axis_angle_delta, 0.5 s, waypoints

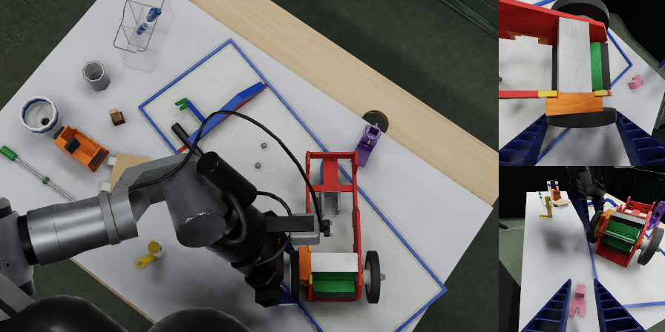R 174 -142 71, 35 88 -33, 93 -35 8, 32. L 269 3 58, 10 -63 -77, -77 -54 35, 84. Camera 146 -2 1197, 19 14 -97, 59 -81 0

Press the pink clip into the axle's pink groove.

right position: -1.9 -0.8 -2.7; rotation: 0.51 0.45 -0.73 7.2; gripper: 3.2
left position: 0.0 0.0 0.0; rotation: 0.35 -0.40 0.84 0.2; gripper: 4.3
